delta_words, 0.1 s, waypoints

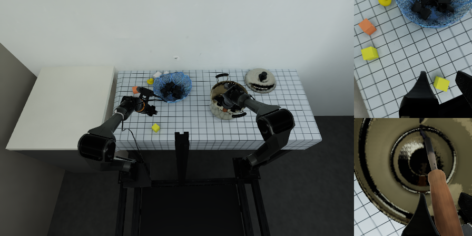R 257 885 522, 15 95 29, 88 1 -48, 51. L -169 855 493, 18 90 40, 91 0 -41, 50. Camera 1008, -2 89 46, 100 2 0

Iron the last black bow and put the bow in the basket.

R up 1 near 1 open 5 L away 1 tipaway 0 open 1
